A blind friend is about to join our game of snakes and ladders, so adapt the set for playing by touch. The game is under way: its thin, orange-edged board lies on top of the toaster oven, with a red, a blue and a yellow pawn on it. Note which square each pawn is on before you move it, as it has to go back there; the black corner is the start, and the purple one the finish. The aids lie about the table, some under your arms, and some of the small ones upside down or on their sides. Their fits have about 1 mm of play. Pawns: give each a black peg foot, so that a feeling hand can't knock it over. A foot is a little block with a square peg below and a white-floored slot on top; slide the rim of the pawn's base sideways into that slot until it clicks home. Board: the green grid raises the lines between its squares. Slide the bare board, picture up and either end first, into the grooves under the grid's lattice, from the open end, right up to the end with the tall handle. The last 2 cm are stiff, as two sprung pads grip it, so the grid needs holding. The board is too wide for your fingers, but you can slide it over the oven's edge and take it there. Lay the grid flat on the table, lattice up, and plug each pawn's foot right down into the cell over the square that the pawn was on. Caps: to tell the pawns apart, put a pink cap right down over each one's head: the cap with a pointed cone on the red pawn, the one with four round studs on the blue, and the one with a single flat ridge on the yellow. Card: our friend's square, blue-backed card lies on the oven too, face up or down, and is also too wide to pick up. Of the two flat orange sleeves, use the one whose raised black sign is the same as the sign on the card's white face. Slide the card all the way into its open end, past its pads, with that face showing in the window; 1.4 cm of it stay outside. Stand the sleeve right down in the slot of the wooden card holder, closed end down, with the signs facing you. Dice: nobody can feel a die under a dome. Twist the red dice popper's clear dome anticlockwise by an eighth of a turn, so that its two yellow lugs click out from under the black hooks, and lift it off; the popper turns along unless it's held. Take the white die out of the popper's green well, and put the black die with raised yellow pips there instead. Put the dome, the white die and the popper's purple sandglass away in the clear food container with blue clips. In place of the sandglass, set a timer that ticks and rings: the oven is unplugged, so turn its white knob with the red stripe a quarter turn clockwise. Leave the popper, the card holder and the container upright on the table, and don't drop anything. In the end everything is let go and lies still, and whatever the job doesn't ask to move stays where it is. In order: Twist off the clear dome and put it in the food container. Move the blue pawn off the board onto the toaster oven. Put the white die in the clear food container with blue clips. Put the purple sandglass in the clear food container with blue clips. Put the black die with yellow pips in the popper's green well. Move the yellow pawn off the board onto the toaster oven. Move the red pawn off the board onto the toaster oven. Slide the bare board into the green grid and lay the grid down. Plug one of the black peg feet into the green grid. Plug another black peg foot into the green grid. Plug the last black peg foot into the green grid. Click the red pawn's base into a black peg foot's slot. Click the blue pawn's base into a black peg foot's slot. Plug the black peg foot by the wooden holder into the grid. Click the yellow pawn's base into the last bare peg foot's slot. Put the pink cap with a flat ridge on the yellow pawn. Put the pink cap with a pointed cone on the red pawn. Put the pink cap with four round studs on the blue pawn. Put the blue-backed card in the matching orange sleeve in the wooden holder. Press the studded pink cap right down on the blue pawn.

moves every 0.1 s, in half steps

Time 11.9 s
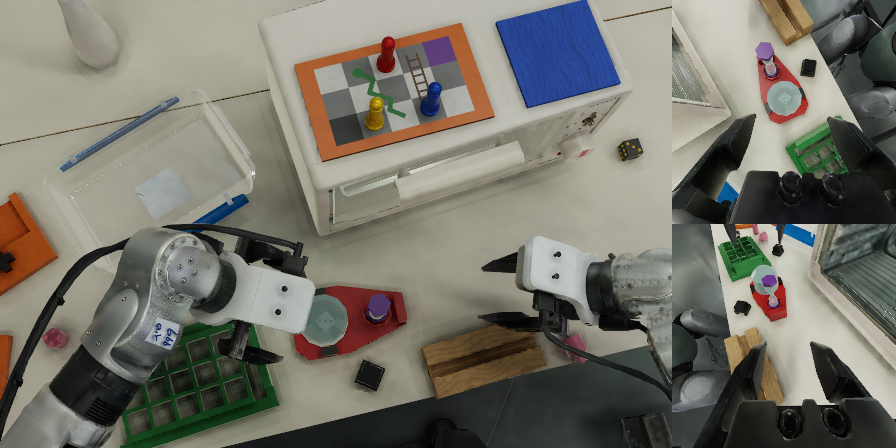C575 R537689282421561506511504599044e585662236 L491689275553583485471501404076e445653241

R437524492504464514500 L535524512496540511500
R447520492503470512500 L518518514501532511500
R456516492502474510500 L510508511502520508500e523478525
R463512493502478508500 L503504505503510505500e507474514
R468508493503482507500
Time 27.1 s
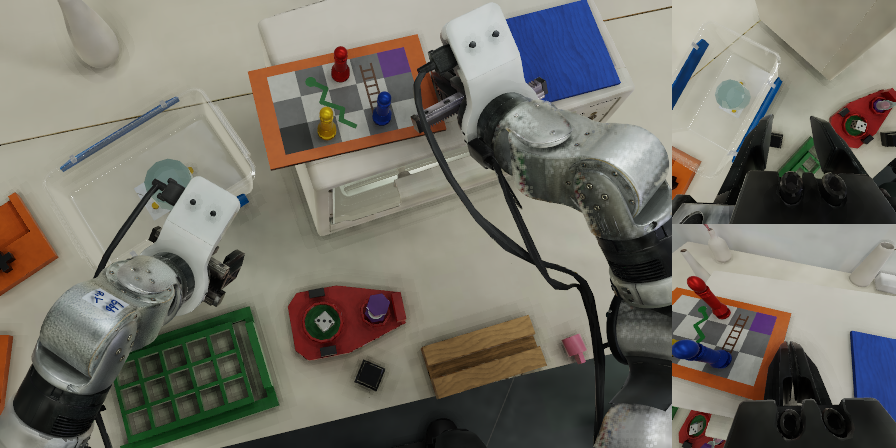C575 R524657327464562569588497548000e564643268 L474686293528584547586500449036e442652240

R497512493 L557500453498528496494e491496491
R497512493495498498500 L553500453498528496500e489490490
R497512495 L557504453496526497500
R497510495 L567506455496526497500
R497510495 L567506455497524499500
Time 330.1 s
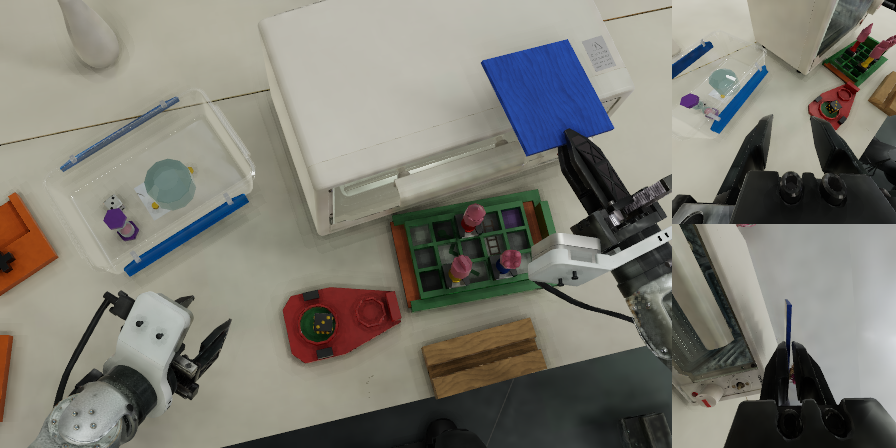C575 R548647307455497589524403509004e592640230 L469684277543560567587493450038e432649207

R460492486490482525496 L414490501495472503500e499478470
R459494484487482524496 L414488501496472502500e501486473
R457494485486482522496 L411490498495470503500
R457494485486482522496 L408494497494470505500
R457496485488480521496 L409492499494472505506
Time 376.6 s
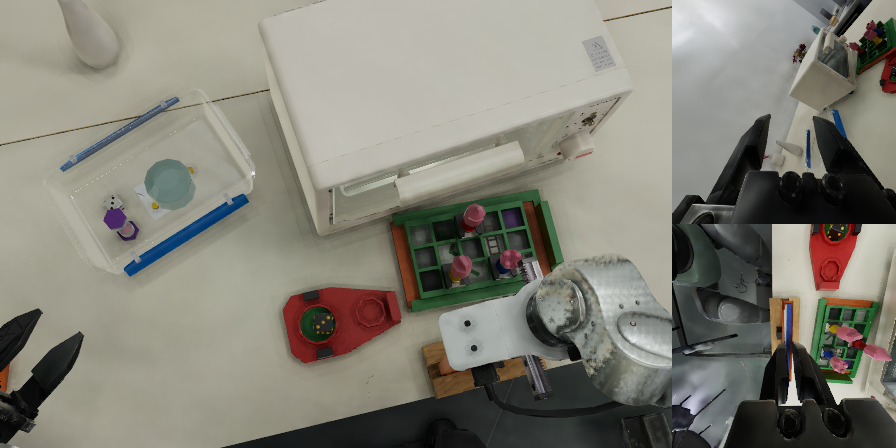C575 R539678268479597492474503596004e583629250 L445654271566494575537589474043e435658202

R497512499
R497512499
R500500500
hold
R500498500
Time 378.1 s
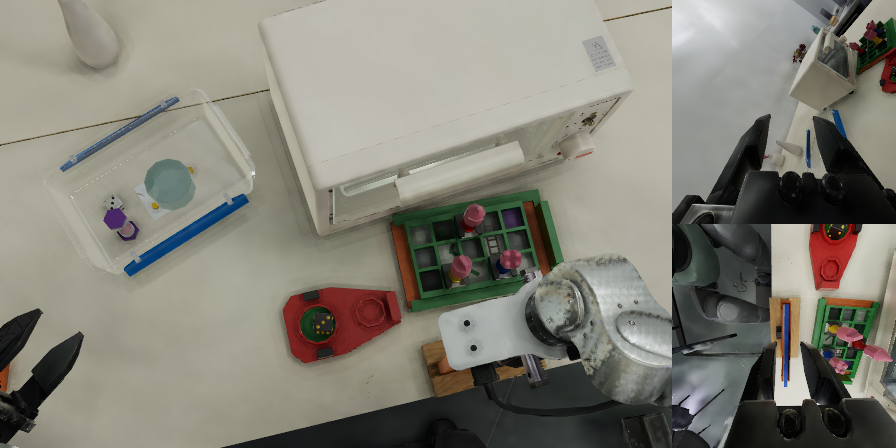C575 R539678268479598492473502596023e583629250 L445654271566494575537589474043e435658202

hold
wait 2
R500480500
R500460500
R502446499
R504444500
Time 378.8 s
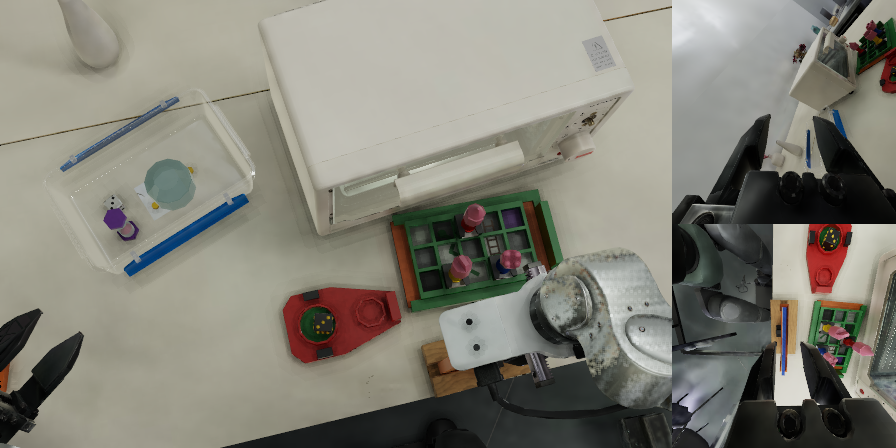C575 R538671268479598492472502596023e583627249 L445654271566494575537589474043e435658202

R504464500
R503484501
R504498503
R504498503
R502498504
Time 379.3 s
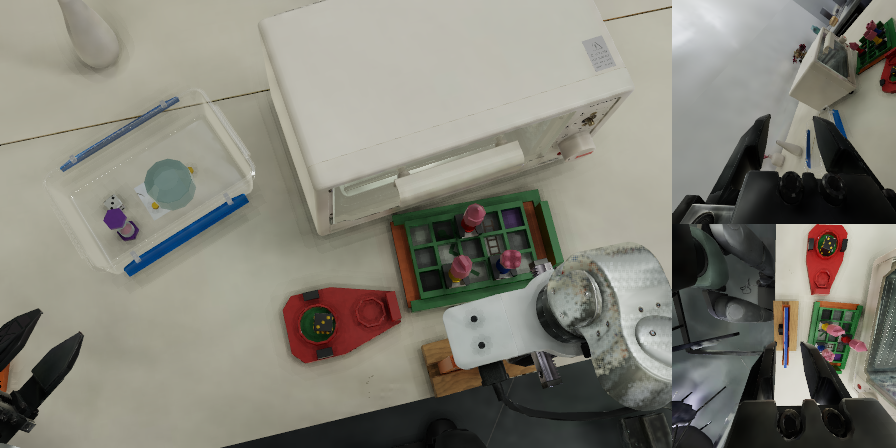C575 R538668268479597491472503596023e583626249 L445654271566494575537589474043e435658202

R502498504
R502498504
hold
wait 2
R491506528497506512506
R483512557494512525506
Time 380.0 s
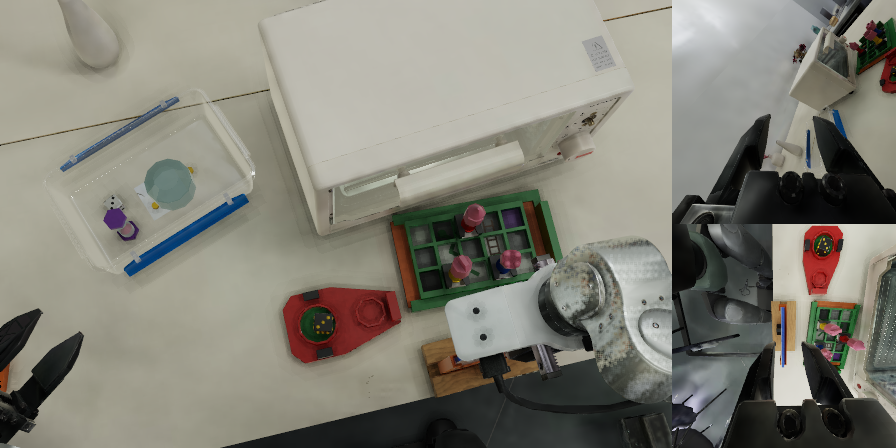C575 R538668271476597491475503597027e583627249 L445654271566494575537589474043e435658202

R485512552493512523500
R497512555497514526505
R506516559498518528505
R516522567499522531507
R520518561500522529505
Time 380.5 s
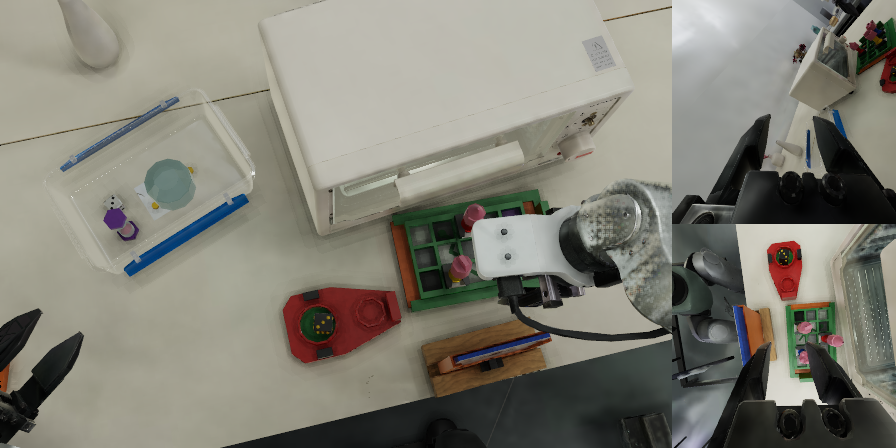C575 R540673284457590493489503599036e583631250 L445654271566494575537589474043e435658202

R521516550502518523500
R515518537503514516500
R509520524503510512500
R505520515502508510500
R502516510502506508500
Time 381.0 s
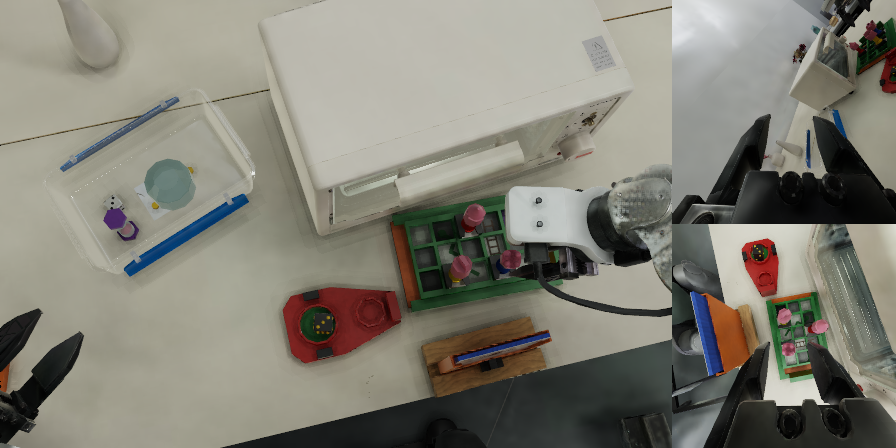C575 R544678291448586499499500600037e584633250 L445654271566494575537589474043e435658202

R500514509501506506500
R499512507501504506500
R499512507501504506500
R499512507501504506500
R499510507501504506500
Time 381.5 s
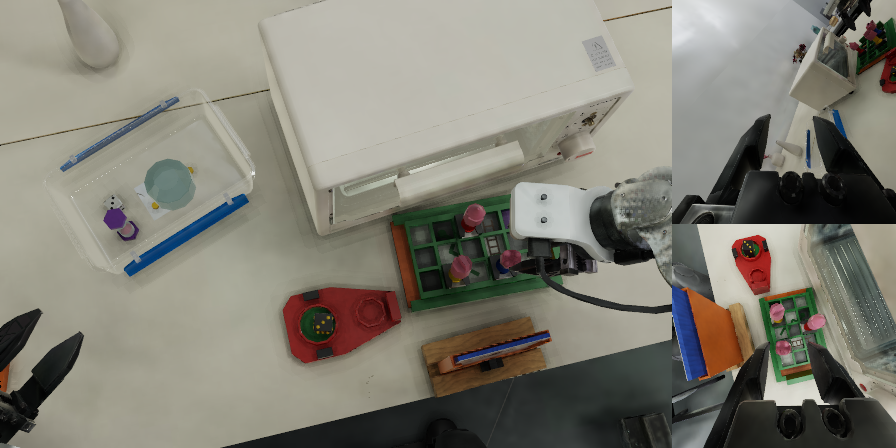C575 R545681293446584502503499600037e584635250 L445654271566494575537589474043e435658202

R499506503
hold
R495500498
R495498498
R495498498
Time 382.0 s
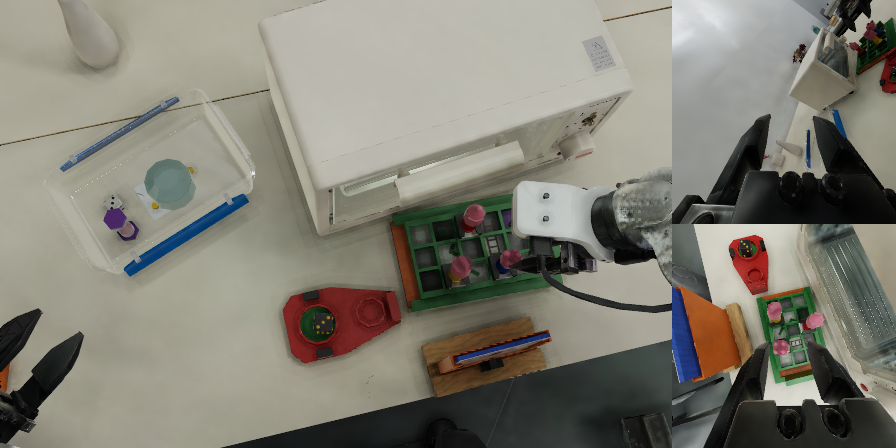C575 R545681293445584503504499600037e584635250 L445654271566494575537589474043e435658202

R496500497
R497500499
hold
hold
hold
R501508497
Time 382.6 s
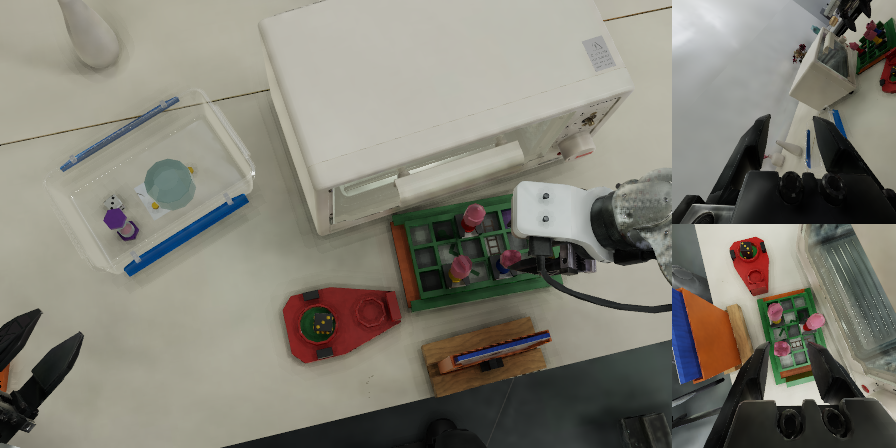C575 R545682293445583503504500600037e584635250 L445654271566494575537589474043e435658202

R502518495
R501526493
R500524496
R501520497
R502518499500498500494
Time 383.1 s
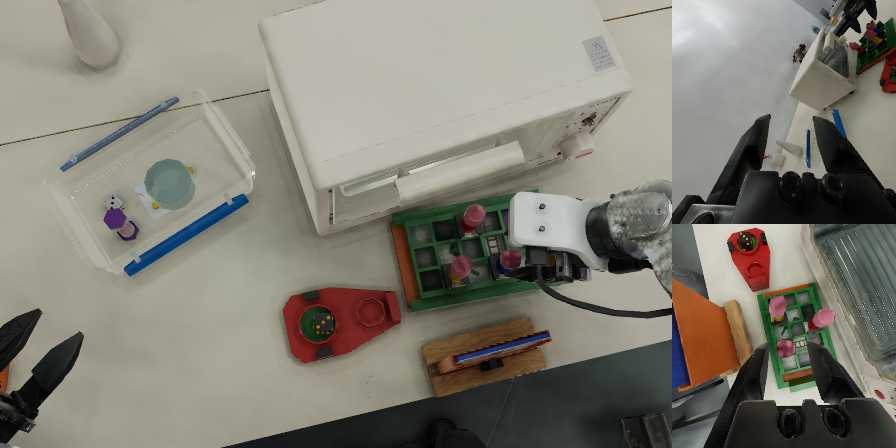C575 R545686292444583502504500600036e584637250 L445654271566494575537589474043e435658202

R502518499499498498494
R503520501
R505520502
R505514502
R505506502
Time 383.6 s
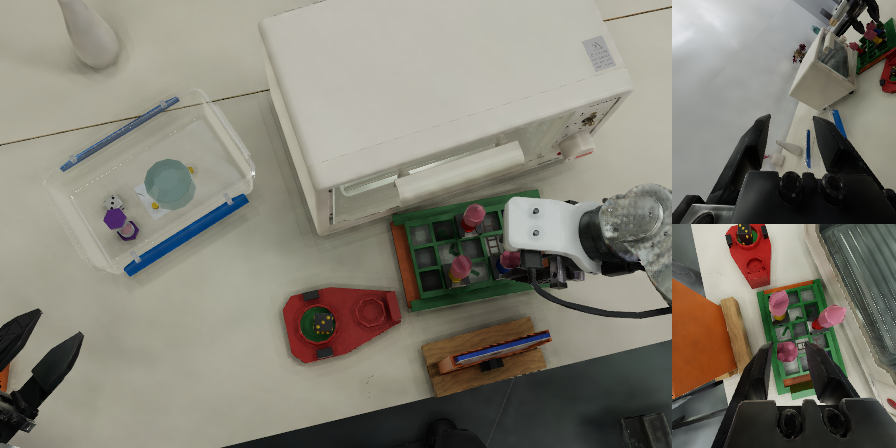C575 R544689291444583501503501600032e584639251 L445654271566494575537589474043e435658202

R504502500
R504502500
R504502500
R504502500
R504502500
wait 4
R500500500501502502480
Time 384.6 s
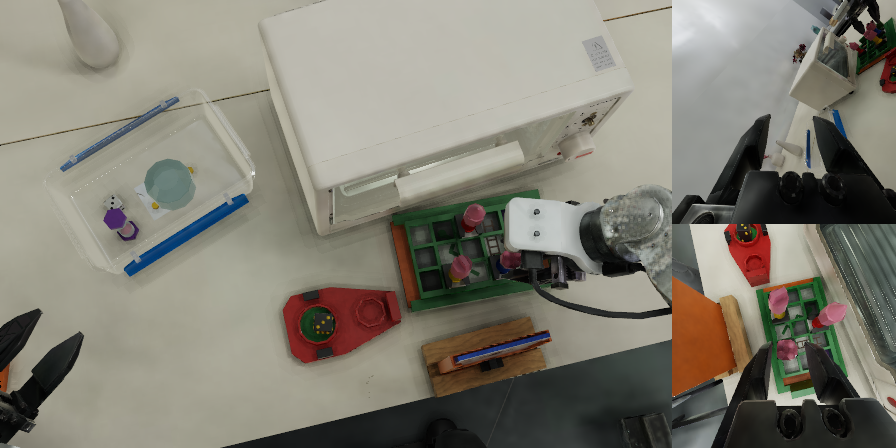C575 R545689291444583501503500600028e584639251 L445654271566494575537589474043e435658202

R500500500500502500480
R500500500500500500489
R498500501500500500491
R498500501500500500491
R498500501500500500491
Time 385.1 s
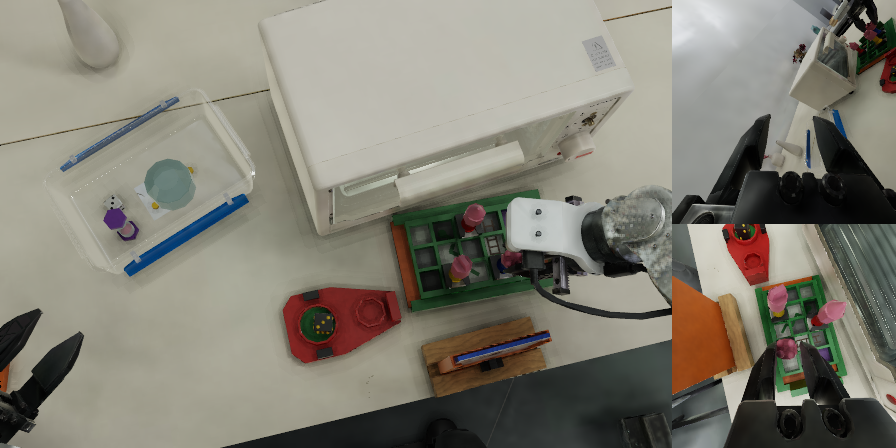C575 R545690292445583502504500600022e584639251 L445654271566494575537589474043e435658202

hold
hold
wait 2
R498498501494502505490
R498498501489504510490
R500498500484508512490
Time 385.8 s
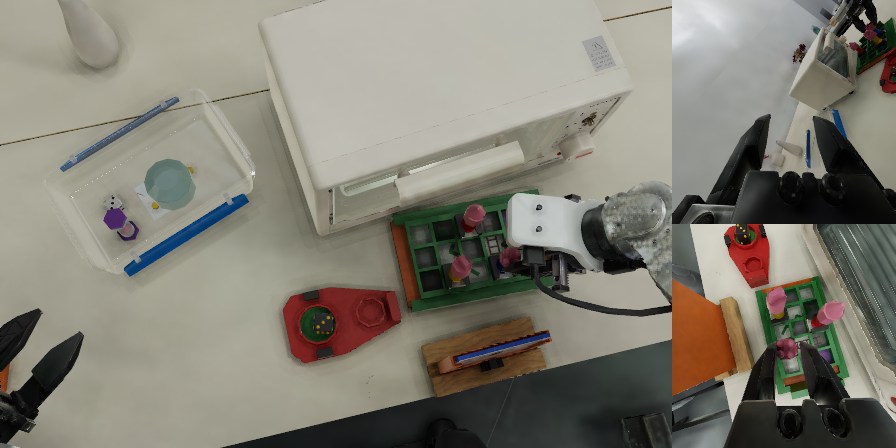C575 R545690292443582500505504600021e584639251 L445654271566494575537589474043e435658202

R500498500483508515490
R500498500483510515490
R500498500483510515490
R502500499489506510490
R502500499495504504490
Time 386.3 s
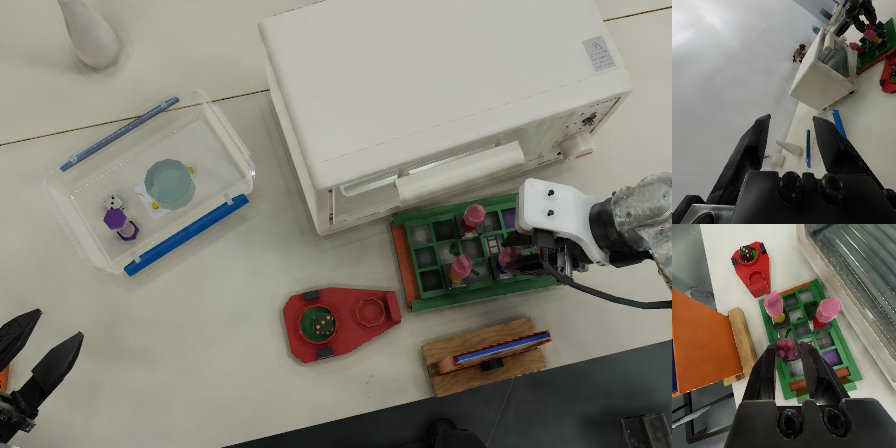C575 R545689292436576494509515598021e583642253 L445654271566494575537589474043e435658202

hold
hold
hold
R503500501500500500515
R503500501500500500515
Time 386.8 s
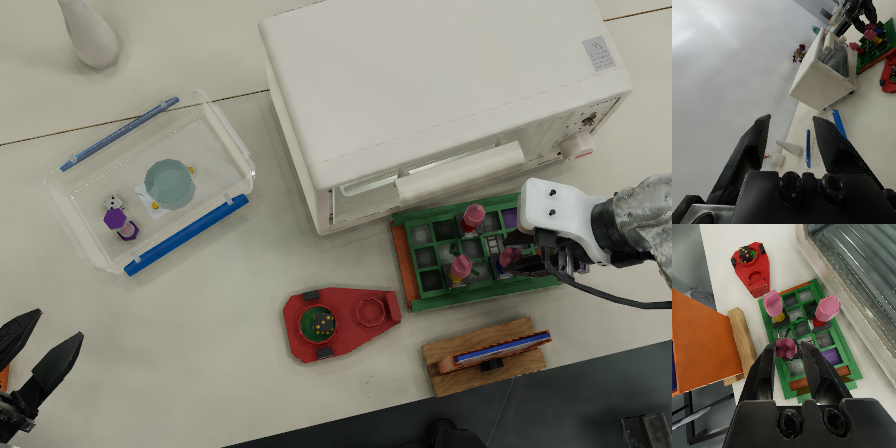C575 R545690292435576495510515598029e583641252 L445654271566494575537589474043e435658202

R500500500500500500511
R499498498
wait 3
R514480502
R528460502
R542452505505504506500
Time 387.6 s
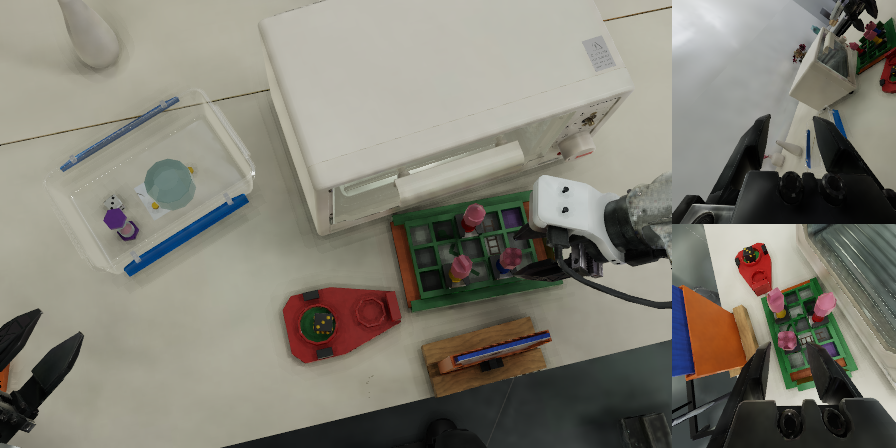C575 R549686292436576494510516598035e584640251 L445654271566494575537589474043e435658202

R545460505510506511500
R542470505512506512500
R522478505509504509500
R518482505508504507500
R520484504508504507500
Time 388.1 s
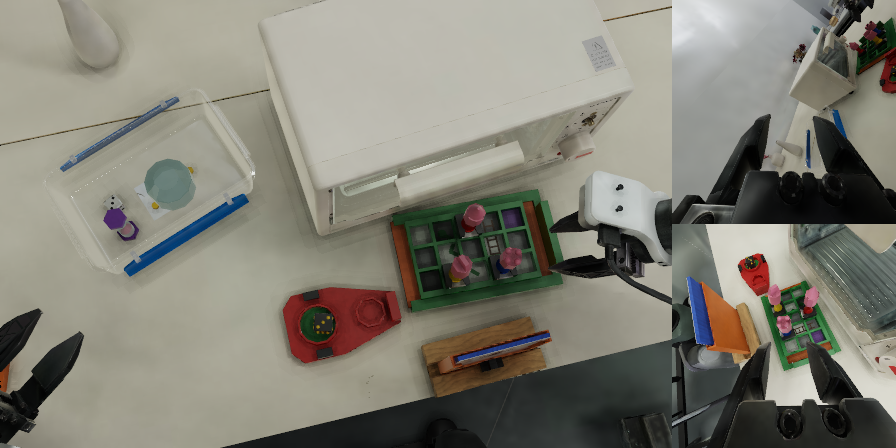C575 R556681292431572501513511598035e586637248 L445654271566494575537589474043e435658202

R524486504508504507500
R520486504507504506500
R518488505507504506500
R517490503504504505500
R517490503504504505500
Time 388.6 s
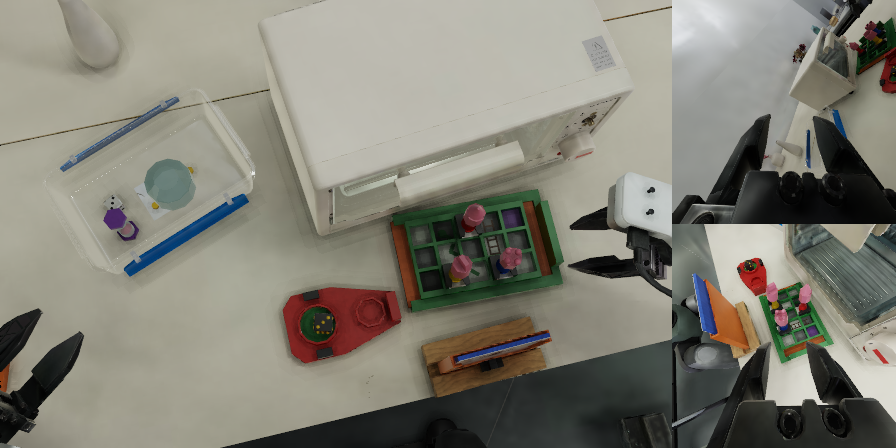C575 R560679292428570505515508599035e586637246 L445654271566494575537589474043e435658202

R517490503504504505500
R512492503504502503500
R508494503
R504498503
hold
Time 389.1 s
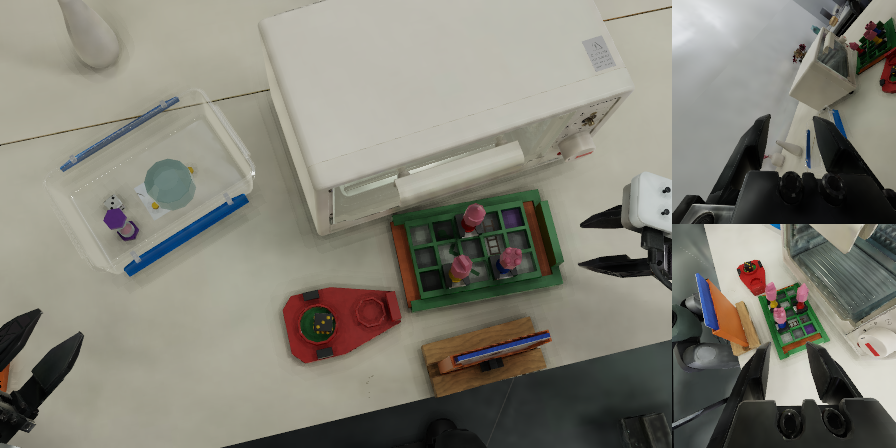C575 R562678292428569507516507598035e587636246 L445654271566494575537589474043e435658202

hold
hold
hold
hold
hold
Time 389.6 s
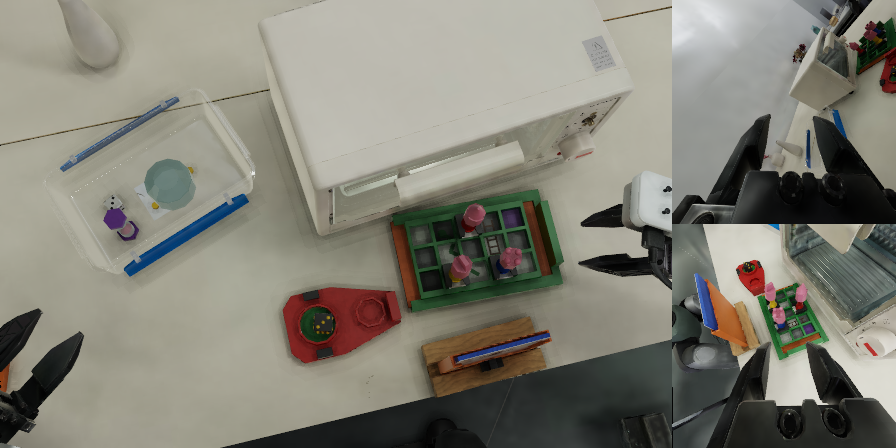C575 R562678293427568507516507598035e587637246 L445654271566494575537589474043e435658202

hold
hold
hold
hold
hold
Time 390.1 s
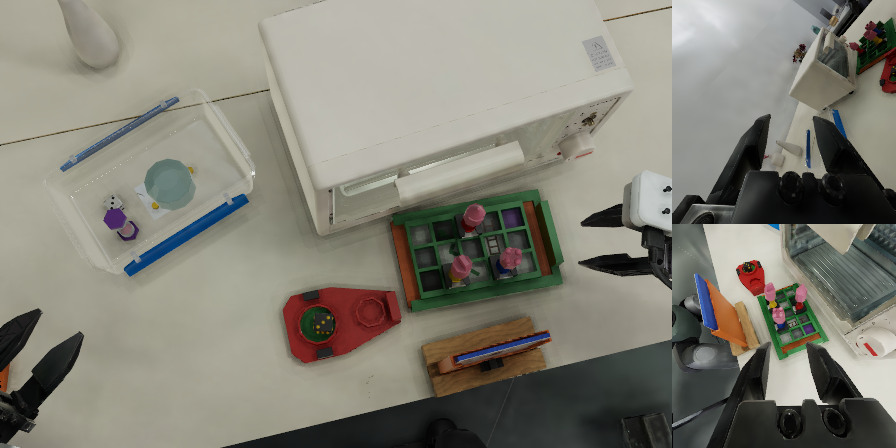C575 R562678293427568507516507598035e587637246 L445654271566494575537589474043e435658202

hold
hold
hold
hold
hold
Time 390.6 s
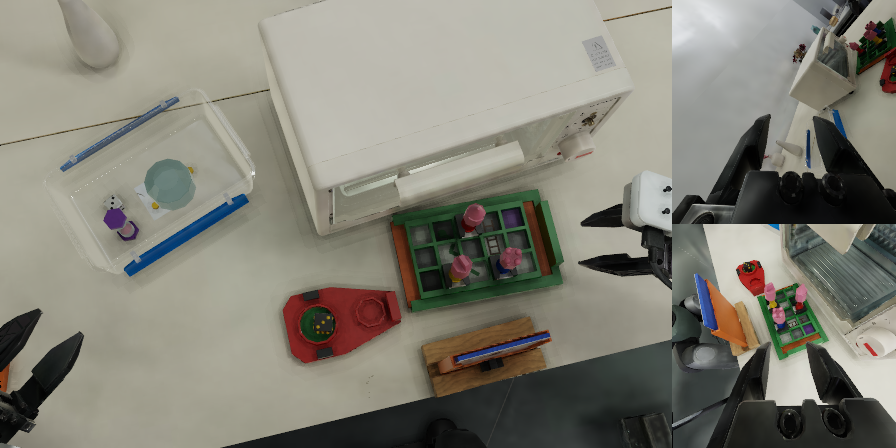C575 R562678293427568507516507598035e587637246 L445654271566494575537589474043e435658202

done
